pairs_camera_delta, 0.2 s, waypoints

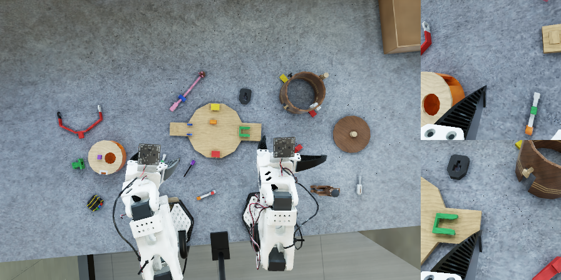R 139 3 654, 2 -66 75, 100 -5 -7, 114. L -130 33 650, -13 -55 83, 97 11 22, 72. Camera 696, -1 -1 -100

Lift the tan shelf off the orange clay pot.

L: position x=-17 y=-5 z=-11 rotation rx=-4.9 ry=-0.5 rz=-1.0 grip=-42
